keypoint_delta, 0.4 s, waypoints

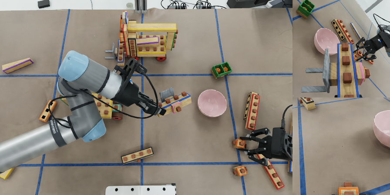R 388 776 88, -61 77 19, 30 0 95, 45. L 47 605 183, 77 60 -19, 35 -66 -66, 32. Camera 805, 0 94 35, 100 0 0

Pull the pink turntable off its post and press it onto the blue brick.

R498505500502499505499499496 L560567496445535461493479428
